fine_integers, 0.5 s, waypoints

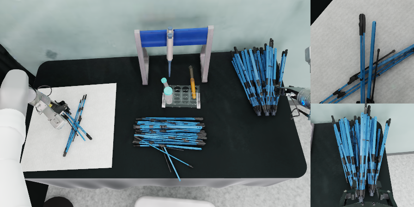R 531 -396 182, 64 -2 -77, -5 -100 -2, 40. L 495 480 32, 4 -17 -98, -76 64 -14, 21. Camera 152 -11 876, 42 10 -90, 3 -100 -9
53105,-39636,18160,-29514,888,-10669,3988,49523,47972,3220,12942,-28074,2632,2065

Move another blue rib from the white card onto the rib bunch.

53109,-39636,18156,-29513,893,-10649,3950,49065,45440,9218,13113,-28746,2241,0
